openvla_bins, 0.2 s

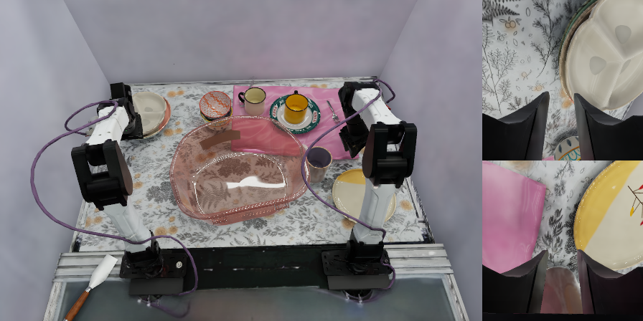R 378 -34 1048, 42 56 71, 26 68 -69, 31. L -366 -100 1082, -32 19 93, -20 -97 13, 28. Camera 982, -2 -51 -86

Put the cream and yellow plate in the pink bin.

127 128 128 128 128 128 91 128 128 128 128 128 128 75
